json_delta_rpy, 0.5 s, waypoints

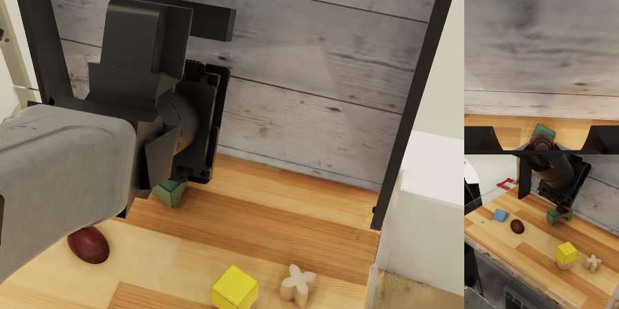R 444 22 54, 74 3 -68, 4 -100 0, 29. Camera 54 -142 607, 58 17 -80, 28 -96 0

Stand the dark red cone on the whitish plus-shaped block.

{"arm": {"position": {"x": -20.6, "y": -29.5, "z": 35.3}, "rotation": {"roll": 1.1, "pitch": -5.0, "yaw": -12.5}, "grip": 0.32}}
